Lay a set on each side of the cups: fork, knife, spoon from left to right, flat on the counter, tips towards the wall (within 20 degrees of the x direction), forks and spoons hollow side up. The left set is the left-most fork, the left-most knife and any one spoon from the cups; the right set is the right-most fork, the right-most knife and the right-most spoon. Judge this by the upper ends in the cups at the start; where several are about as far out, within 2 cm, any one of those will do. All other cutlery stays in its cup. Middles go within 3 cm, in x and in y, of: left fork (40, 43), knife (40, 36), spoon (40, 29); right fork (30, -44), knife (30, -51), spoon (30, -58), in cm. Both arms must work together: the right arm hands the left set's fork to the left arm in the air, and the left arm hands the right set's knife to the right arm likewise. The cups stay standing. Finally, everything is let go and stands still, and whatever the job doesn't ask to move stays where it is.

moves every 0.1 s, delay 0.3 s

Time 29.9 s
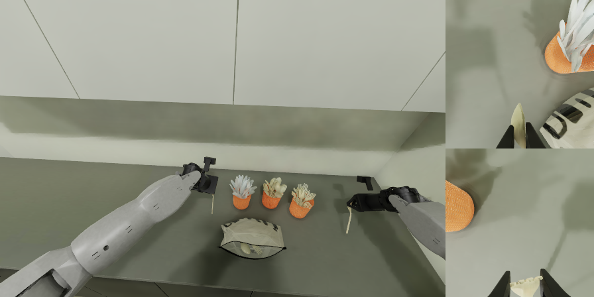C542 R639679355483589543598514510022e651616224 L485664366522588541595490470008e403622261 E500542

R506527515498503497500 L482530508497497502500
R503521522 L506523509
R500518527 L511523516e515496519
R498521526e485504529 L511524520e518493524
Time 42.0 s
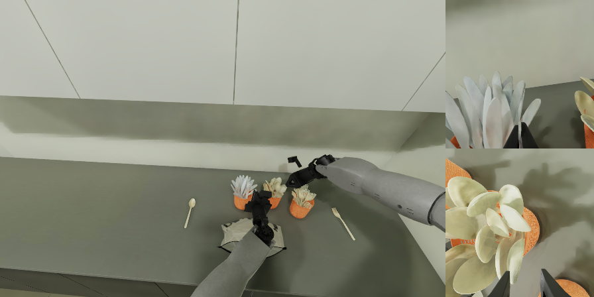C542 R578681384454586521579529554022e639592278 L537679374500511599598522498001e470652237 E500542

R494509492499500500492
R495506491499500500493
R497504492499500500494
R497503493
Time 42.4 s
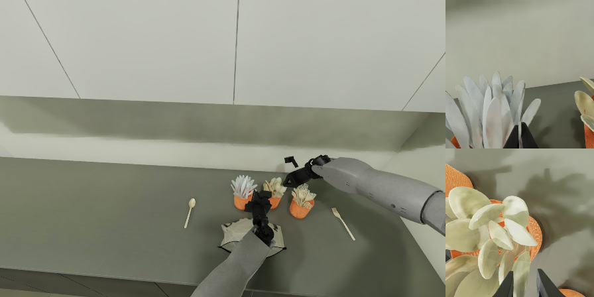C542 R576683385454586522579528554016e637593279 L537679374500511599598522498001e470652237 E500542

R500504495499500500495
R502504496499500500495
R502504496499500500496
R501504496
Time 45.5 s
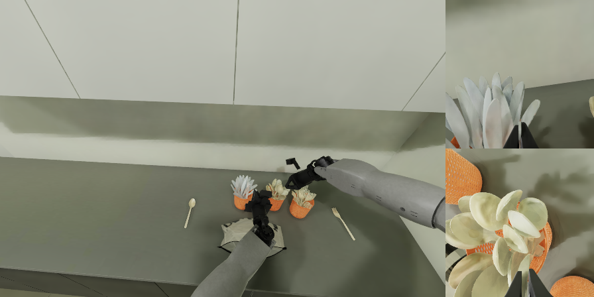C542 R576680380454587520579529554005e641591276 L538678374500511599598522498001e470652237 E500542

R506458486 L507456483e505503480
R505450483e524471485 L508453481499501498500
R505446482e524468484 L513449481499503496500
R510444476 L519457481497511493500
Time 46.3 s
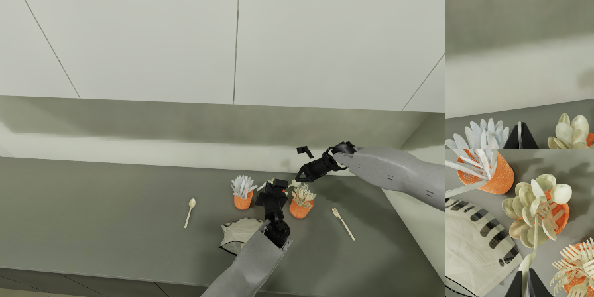C542 R578650367454586520578530555005e656577265 L547647362512514598598515486001e469654229 E500542

R562501450503487491500e526477446 L538521477489525487500
R567507459504482486500 L539524479490525487500
R567512466504478482500 L540528480490525486500
R562518472501476479500 L540528481490525486500
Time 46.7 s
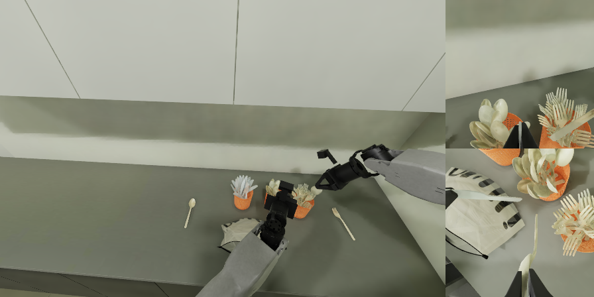C542 R592643350456588517575525561005e666569248 L563650352549523584587491452001e465655227 E500542

R558523473498475477500 L541528482490525487500
R558526479495477473500 L539527484490525487500
R556528484493478471500e497509504 L538526487490524487500
R551531491491482470500e493516514 L531517491492519489500
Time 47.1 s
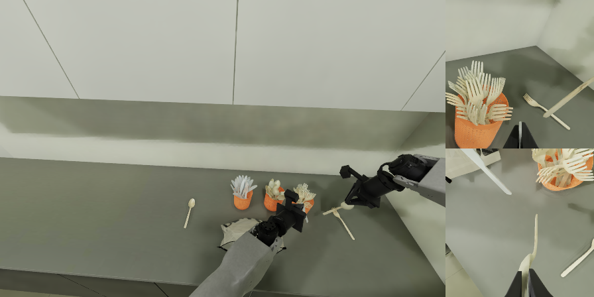C542 R615649337473596510559508580005e671564237 L580661342580520556559466427001e464654231 E500542

R549539491488483467500e490522522 L524511495494514492500
R548557488484486464500e484529534 L513503499497507495500
R543563491483490464500e478534541 L506500502
R531559505487493470500e474537545 L501498502
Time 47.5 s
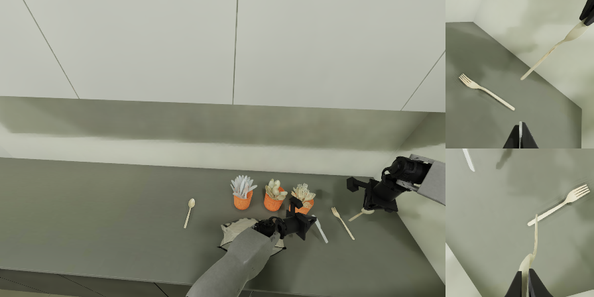C542 R633654335504600503540496592005e670566239 L593672335596511525527448419001e468651241 E500542

R518556513490495477500e470539544 L501498501
R506548511493498487500e475536530 L501498501
R500541506496501495500e480531517 L500498501e496497505
R496532503499508503500 L500498501e495497505
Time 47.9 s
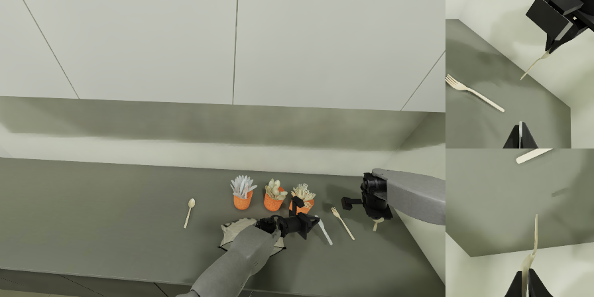C542 R649672336543590490528497596005e664576250 L596672335597509521523446419001e470650244 E500542

R497525504501513507500
R498519512503519509500 L496500504
R497517516504522511500 L498500502
R498518517506524511500
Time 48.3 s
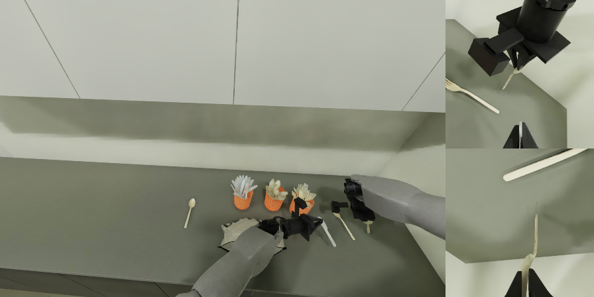C542 R648685340546588485534499594005e656587258 L597672334598508521521446419001e470650244 E500542

R499520516506524511500
R504523512506524510500e484528499
R508524512507524510500e484529498 Le495497505
R510528509508525509500 Le497487505
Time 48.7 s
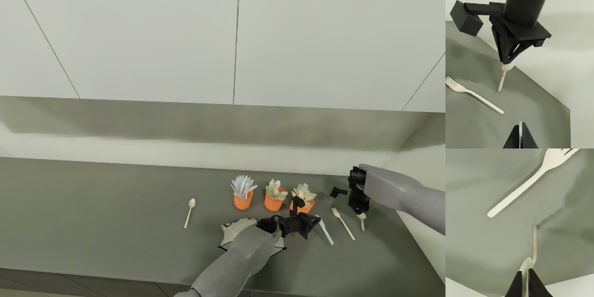C542 R648687351526595483562497578005e651593262 L596672335597508521522446419001e470650245 E500542

R513529507509525508500 L498499501
R513526505509524505500 L498497502
R512522506510524504500 L502494499
R518519510513525501500 L503495498
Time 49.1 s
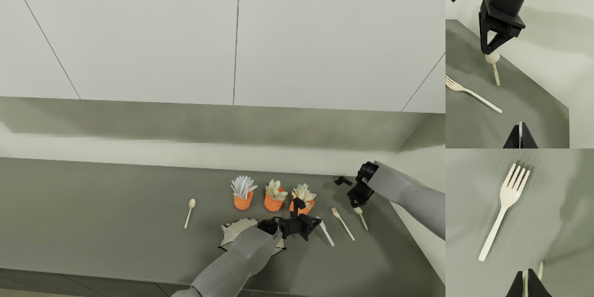C542 R652694362507599493585498552004e644601264 L596674336598508521522446419001e468650247 E500542

R527514517516528497500 L502501499
R526517511516527495500 L501503499
R524531495512525493500 L501502499
R518540485509523491500
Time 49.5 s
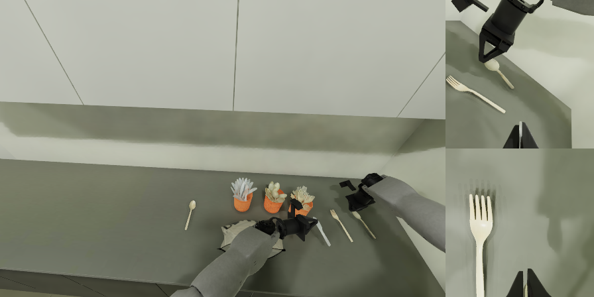C542 R656703364504600508597495523003e639607260 L593676333597508522523446419001e467649244 E500542

R515537485509522489500e485525487 Le496497505
R513528488508519488500e486518491 Le495497505
R517518491507518487500 L498499501
R515513493503514485500 L496500503
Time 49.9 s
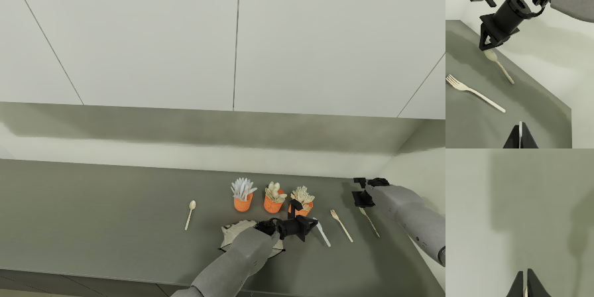C542 R670707369523594525597480485003e634615257 L594677333597508522522446419001e467649244 E500542

R504517493499508485500 L497501501
R495518496495503485500
R491515500493500486500
R492506505496499491500
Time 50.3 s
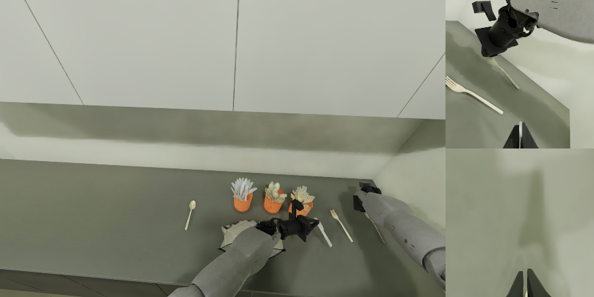C542 R678711366548584524584464461003e628621257 L594676333597508521522446419001e467648245 E500542

R495499507499500495500 L501498500
R500498503 L500498500
R504498499 L500498500
R502499499499500499523
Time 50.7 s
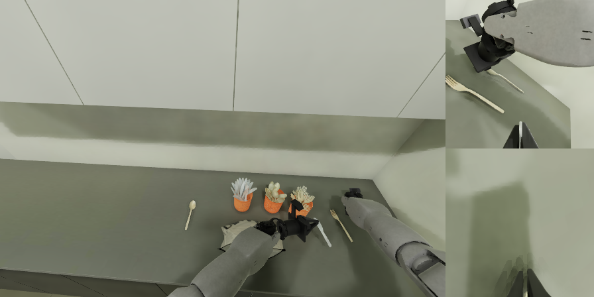C542 R675718365560578518577448464003e619624262 L594676333597508521522446419001e467648245 E500542

R501499500500499499523
R500499501500499499515
hold
hold
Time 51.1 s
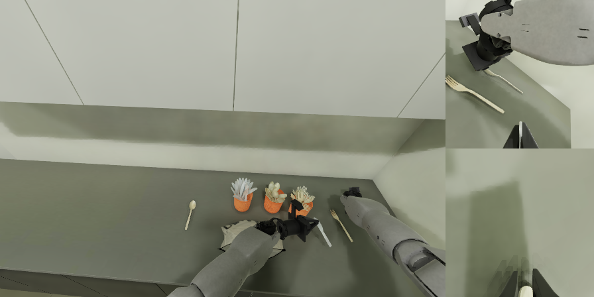C542 R676717365562577517576447463017e618624264 L594676333597508521522446419001e467648245 E500542

hold
hold
hold
hold
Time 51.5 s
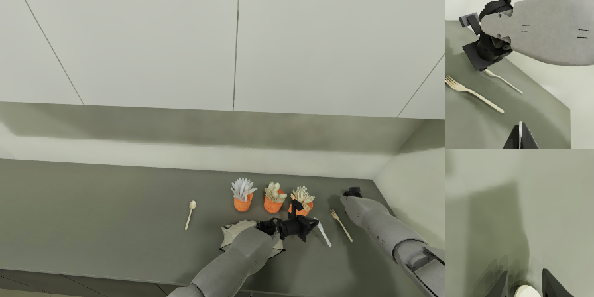C542 R676717366563576517576446463025e618624264 L594676333597508521522446419001e467648245 E500542

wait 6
R500498500
R500498500
hold
hold
hold
hold
R498498501
R495497502
R490493504
R485489506
R480482503502497502500
R477477497503493502500
R475475477507485503506
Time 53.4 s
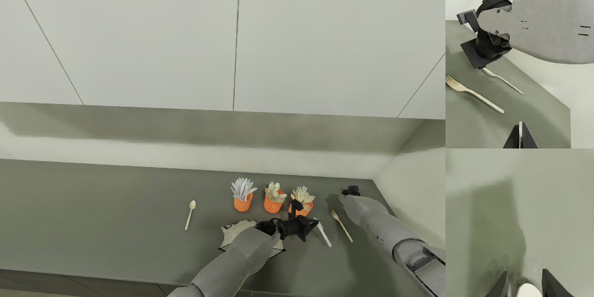C542 R674714368563575518575445464025e619624263 L594676333597508521522446419001e467648245 E500542

R475476461509479503506
R465477444512473504509e576474406
R453475433515468506507e580458400
R448475431516467506500e574450406
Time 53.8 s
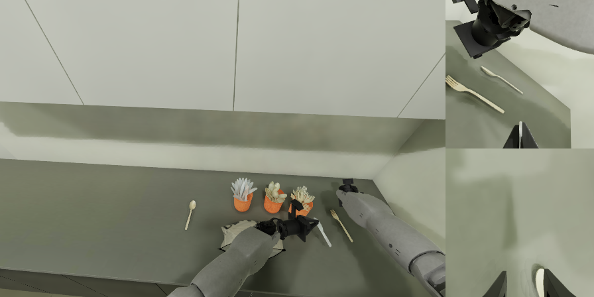C542 R663704370558576530581451468028e627624252 L594676333597508521522446419001e467648245 E500542

R448479434513470506500e563450419
R445482429513469506500e558445425
R449486435510473505500e547449438
R447486433511472505500e543445444
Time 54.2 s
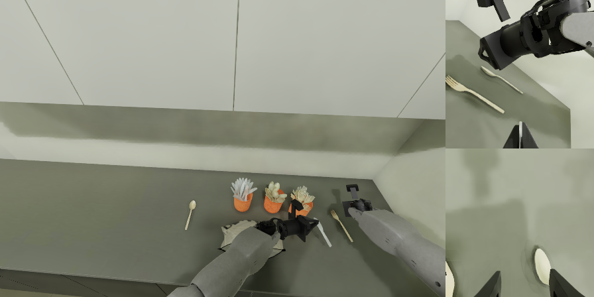C542 R656698360547572551588457480036e643619232 L594676333597508521522446419001e467648245 E500542

R455490442509476504500e534452457
R454491439510475504500e530451462
R466495451506481503500e521462473
R463496448508479503500e519462477
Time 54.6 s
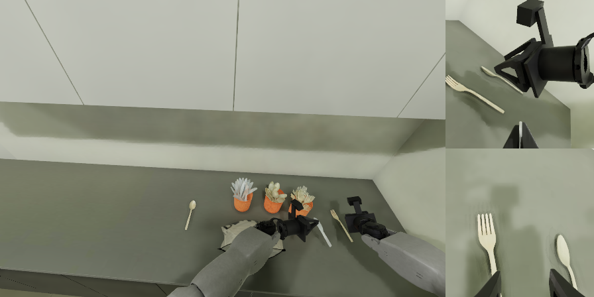C542 R643692346529565570593463497036e656607216 L594676333597508521522446419001e467648245 E500542

R476499463505486502500
R472501459506484503500
R462499462510479504500
R452499457512473505500
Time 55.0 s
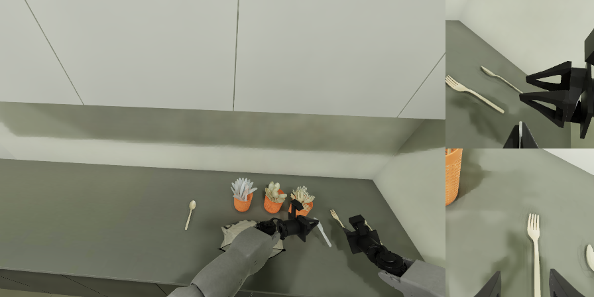C542 R628688331505556583592466517036e664594207 L594676333597508521522446419001e467648245 E500542

R463508468508480503500
R473509483506486503500
R486505496503493502500
R494502500
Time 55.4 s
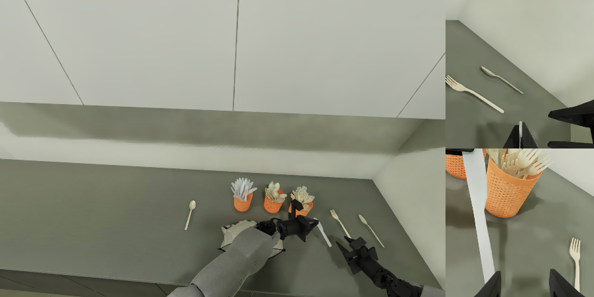C542 R613687318477542588585466539036e666589203 L594676333597508521522446419001e467648245 E500542

hold
hold
hold
hold
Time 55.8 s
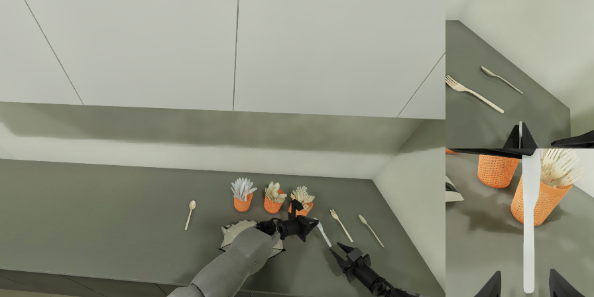C542 R607689315468538586582467546036e665592202 L594676333597508521522446419001e467648245 E500542

hold
R499500504
R498501508
R496502516501500499500
R493503521501499498500
R492504523
R492504523
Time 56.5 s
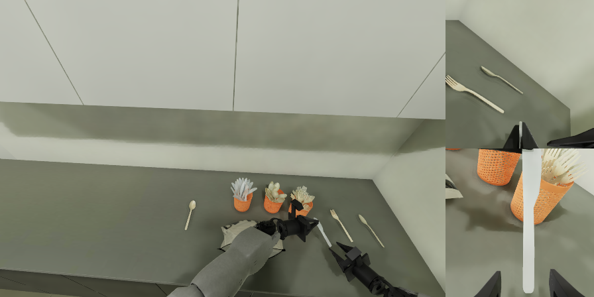C542 R607691316468539586582466546036e664594202 L594676333597508521522446419001e467648245 E500542

R494503519
R494502515
R496500509
R498499505
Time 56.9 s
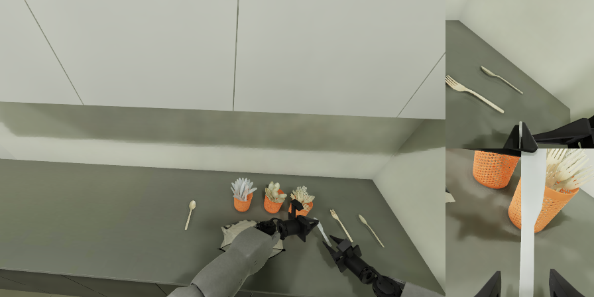C542 R605693324468539586581465547036e661600204 L594676333597508521522446419001e467648245 E500542

R499498502
R500498501
R500498501500500500495
R499498501500500500495
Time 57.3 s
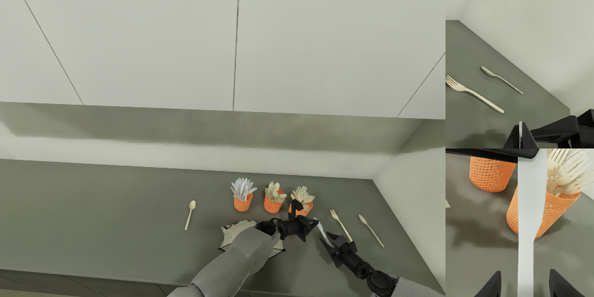C542 R603694327468539586581465546036e659603205 L594676333597508521522446419001e467648245 E500542

R500498501500500500492
R500498500500500500492
R500499500500500500492
R500499500500500500492
R500499500500500500492
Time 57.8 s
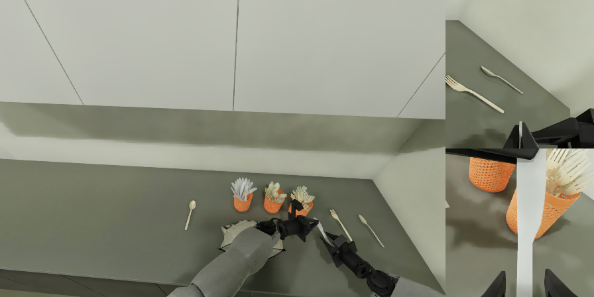C542 R603694327468539586581464546027e659604205 L594676333597508521522446419001e467648245 E500542

R500498500500500500492
R500498500500500500494
R500499500500500500495
R500499500500500500495
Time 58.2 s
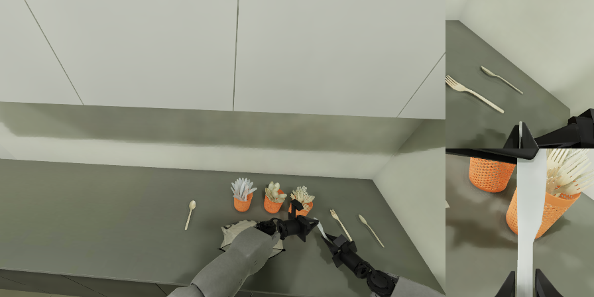C542 R603694327468539586581464546014e659604205 L594676333597508521522446419001e467648245 E500542

R500498500500500500495
R499499500500500500506
R500499500
hold
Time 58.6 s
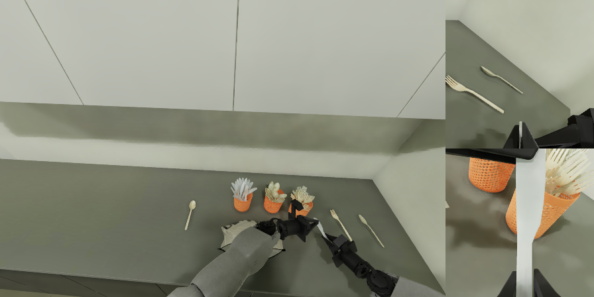C542 R603694327468539586581465546013e659604205 L594676333597508521522446419001e467648245 E500542

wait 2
L500499500500500500520
L500498500500500500520
L500498500500500500515
hold
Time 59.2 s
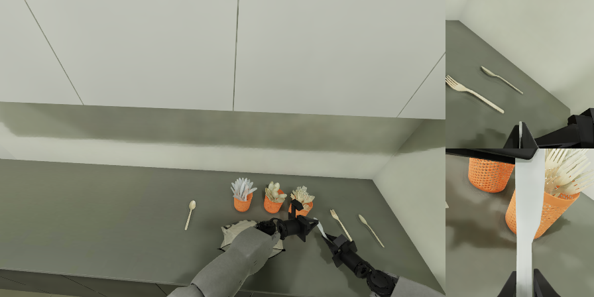C542 R604694327468539586581464546012e659604205 L594676333597508521522446419004e467648245 E500542

hold
hold
hold
hold
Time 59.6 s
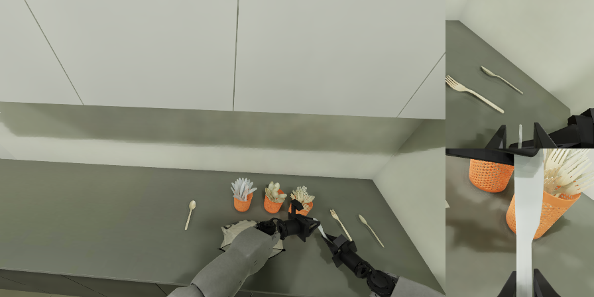C542 R603694327468539586581464547012e659604205 L594676333597508521522446419020e466648245 E500542

hold
L496498499
L492498498
R500498499 L479498496500499501500
R501498498 L468500494499497502500
R510497495494504500500 L451501499495492504500
R518495491488507500500 L441503504492487507500
R534495492480510500500 L434501509491483508500
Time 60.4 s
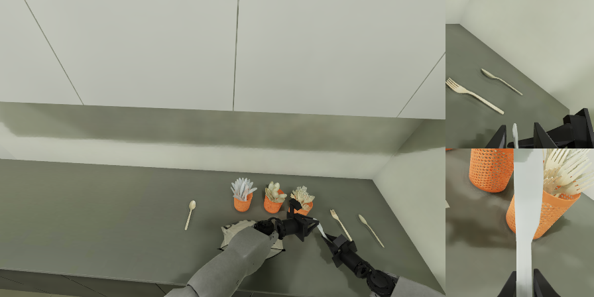C542 R603694327468539586581464547012e659603205 L590674332597508522523447418020e462649243 E500542

R549496495474513500500 L432500512490482509500
R557500504472514499500 L433499516489482509500e480504465
R558501512473514499500 L434498519490482509500e489503469
R559503523474515500500 L436499522490481509500
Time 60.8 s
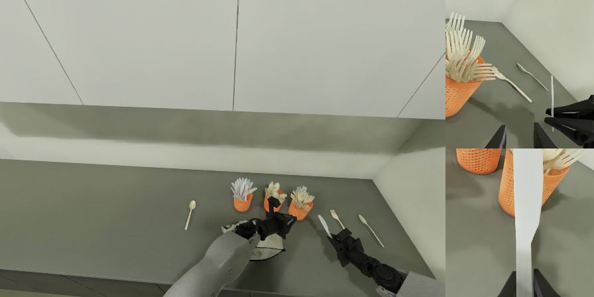C542 R611693326477556579587476543012e663596206 L567674337589520540544442431020e449652233 E500542

R555503527476515500500 L442499519490482508500
R536501522485510500500e490519515 L466500510494490504500
R532506523484510501500e484527523 L464500515494489505500
R540518522477513502500 L454501521491485507500
